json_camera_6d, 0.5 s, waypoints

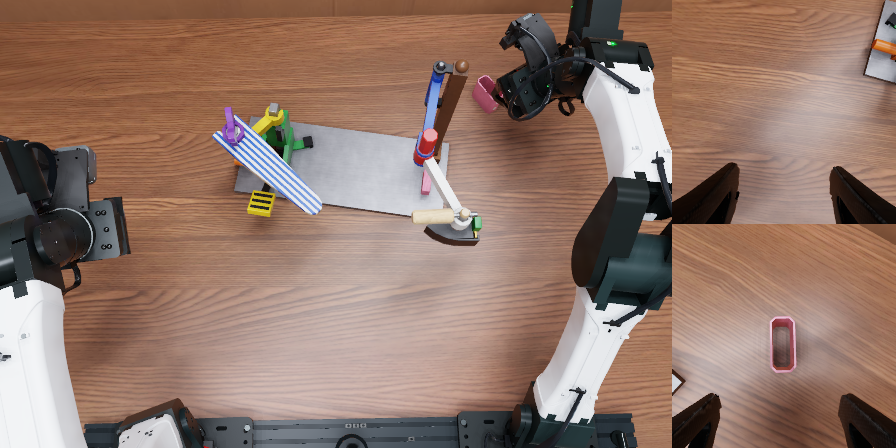R 290 -225 922, -24 -14 96, 85 -51 14, 70. L -300 -1 719, -6 -13 99, 99 -12 5, 51. Camera 912, 0 -33 -95
{"right": {"position": [0.290, -0.225, 0.922], "rotation": [-0.472, -0.846, -0.247, 0.847, -0.513, 0.139], "gripper": 0.070}, "left": {"position": [-0.300, -0.001, 0.719], "rotation": [-0.111, -0.984, -0.140, 0.992, -0.118, 0.046], "gripper": 0.051}}

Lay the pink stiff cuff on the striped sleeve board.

{"right": {"position": [0.291, -0.218, 0.951], "rotation": [-0.471, -0.848, -0.243, 0.839, -0.516, 0.175], "gripper": 0.070}, "left": {"position": [-0.299, 0.000, 0.719], "rotation": [-0.114, -0.984, -0.140, 0.992, -0.121, 0.045], "gripper": 0.052}}
